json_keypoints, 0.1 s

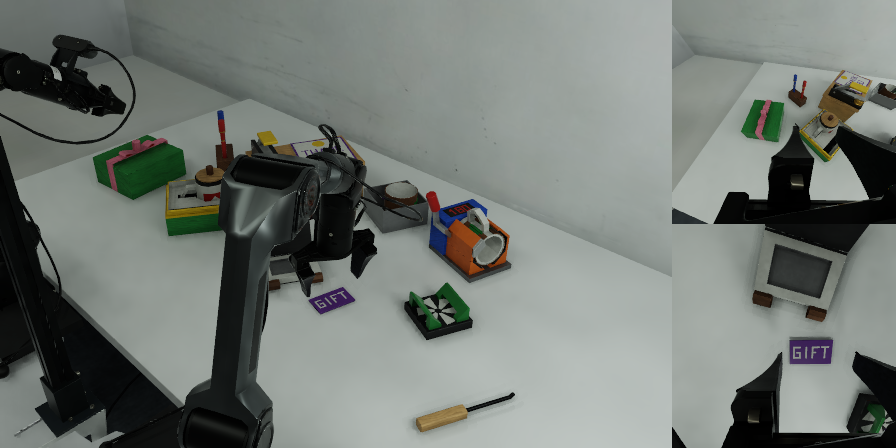R 358 -109 48, 4 14 -99, 96 -27 0, 91. L 250 359 262, 80 21 -57, 24 -97 -2, 49. Camera -274 -748 738, 60 59 -54, 70 -71 -1
{"right": {"points": [352.7, -126.0, 166.8, 304.2, -94.5, 47.9, 411.1, -124.0, 48.2]}, "left": {"points": [154.3, 334.2, 330.7, 258.0, 325.4, 261.7, 241.4, 392.5, 262.9]}}

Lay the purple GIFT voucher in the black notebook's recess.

{"right": {"points": [352.4, -126.4, 165.8, 302.5, -95.4, 47.0, 410.8, -125.0, 46.9]}, "left": {"points": [154.4, 334.1, 331.1, 258.1, 325.1, 261.9, 241.4, 392.8, 263.2]}}
